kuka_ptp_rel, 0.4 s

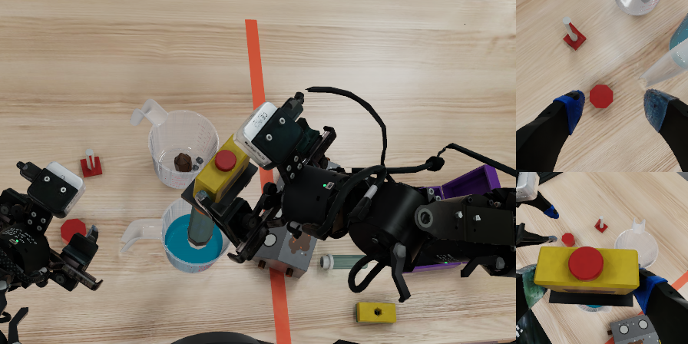R joints 47 18 -75 119 39 -37 -59, 249 106 263, 49 61 -63, 77 -64 -1, 66. L joints 19 -45 -9 83 -28 -44 20, 254 267 103, 55 -40 -73, -59 -81 0, 50. Camera 1 202 865, 37 -20 -91, -8 -98 18

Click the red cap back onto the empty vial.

R: PTP_REL {A1 -3.69, A2 -0.32, A3 4.50, A4 -1.30, A5 -3.48, A6 2.53, A7 -2.83}
R: GRIP(25.2)
L: PTP_REL {A1 0.30, A2 -0.27, A3 2.27, A4 -1.96, A5 2.11, A6 0.87, A7 -3.30}
L: GRIP(50.3)
